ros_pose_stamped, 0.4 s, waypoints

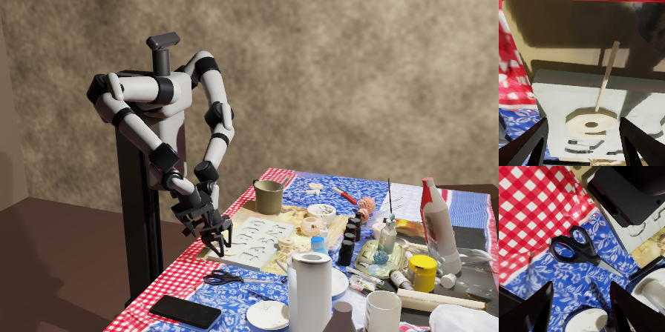R 321 -449 155, 20 24 -95, 63 71 31, 48. L 339 -322 28, 37 -1 -93, -1 100 -1, 60. Camera 883 -1672 832, -30 89 -34, 95 32 0
right_pose: {position: {x: 0.3214, y: -0.4486, z: 0.1553}, orientation: {x: 0.349, y: 0.924, z: 0.148, w: 0.052}}
right_gripper: {position: 0.0481}
left_pose: {position: {x: 0.3389, y: -0.3219, z: 0.0278}, orientation: {x: -0.005, y: 0.982, z: -0.006, w: 0.187}}
left_gripper: {position: 0.0597}

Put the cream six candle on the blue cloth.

right_gripper: {position: 0.0502}
left_pose: {position: {x: 0.3399, y: -0.3150, z: 0.0257}, orientation: {x: -0.005, y: 0.982, z: 0.000, w: 0.186}}
left_gripper: {position: 0.0202}
